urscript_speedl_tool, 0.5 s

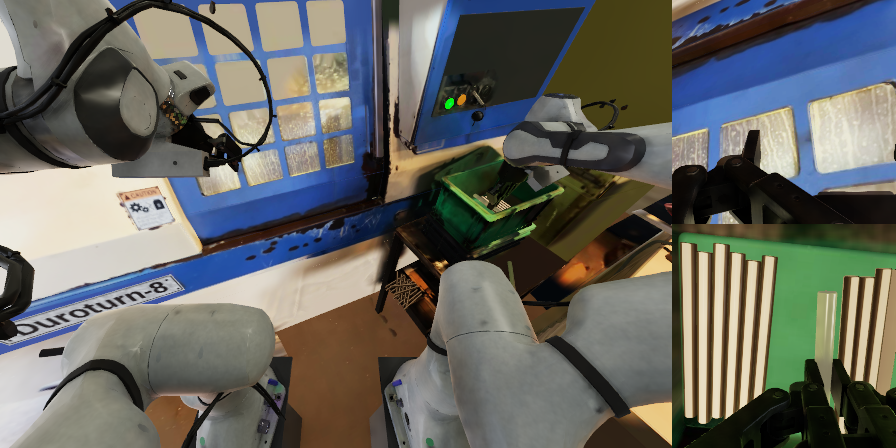R 527 546 610, 1 100 0, -87 1 -49, 12. L -265 302 457, 2 89 46, -100 2 0, 88. Camera 700, 0 72 69, 100 0 0

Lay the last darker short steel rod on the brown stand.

speedl(in_tool([-0.001, 0.000, 0.000, 0.00, 0.00, 0.00]), a=5) # right
rq_move(255) # right
speedl(in_tool([0.000, 0.000, 0.000, 0.00, 0.00, 0.00]), a=5) # left
rq_move(0) # left
